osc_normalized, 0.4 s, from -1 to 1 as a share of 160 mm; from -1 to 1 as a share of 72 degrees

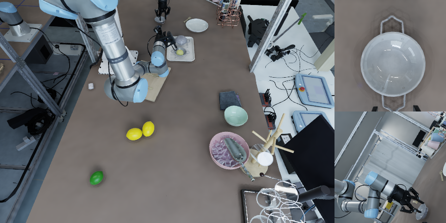R 316 81 236, 2 100 0, 51 -1 -86, 52. L 288 513 66, 0 0 -100, 89 47 0, 48. Camera 413 -1129 1003, -3 57 -82, 100 6 1

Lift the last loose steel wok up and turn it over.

[0.000, 0.000, 0.000, 0.000, 0.000, 0.000, -0.19, -0.002, 0.000, -0.047, 0.000, 0.000, 0.000, -0.09]
